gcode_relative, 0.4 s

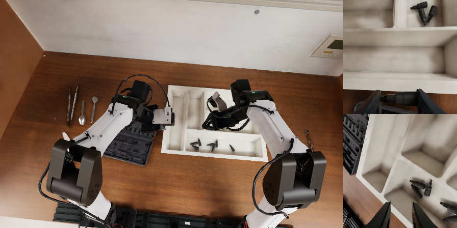R 355 -86 133, -7 58 -81, 37 -74 -57, 22. L 352 86 111, 10 -55 -83, -100 -6 -8, 33. Camera 58 35 845, 43 3 -90, 10 -99 2

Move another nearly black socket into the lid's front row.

T1 G91 G1 X-17.0 Y-51.5 Z-17.6 A-13.9 B-5.3 C3.9 S21.0
T2 G91 G1 X0.0 Y41.0 Z-14.8 A14.0 B1.9 C-3.0 S27.7
